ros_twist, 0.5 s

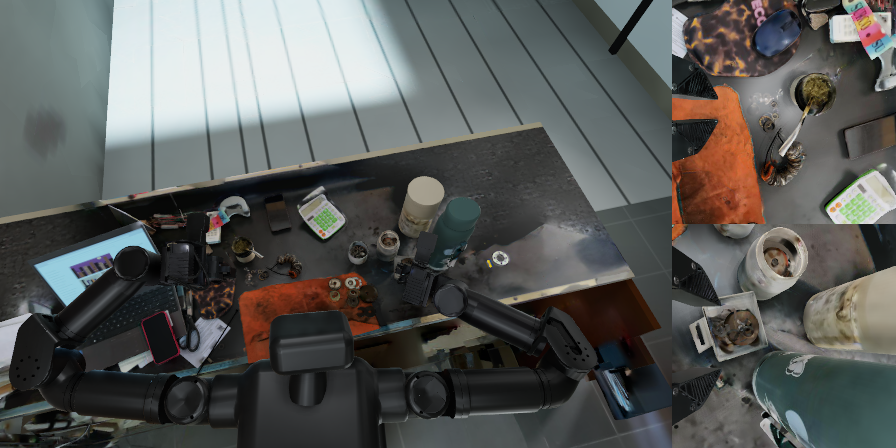R 378 -301 122, 48 -18 -86, -34 -94 1, 57. L 343 237 206, 25 -17 -95, -5 -98 17, 18. Camera -93 -48 1276, 48 -2 -87, -3 -100 0

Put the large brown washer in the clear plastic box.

right_twist: {linear: {x: -0.040, y: -0.001, z: 0.056}, angular: {x: 0.00, y: -0.01, z: 0.00}}
right_gripper: {position: 0.056}
left_twist: {linear: {x: 0.000, y: 0.000, z: 0.000}, angular: {x: 0.00, y: 0.00, z: 0.00}}
left_gripper: {position: 0.018}
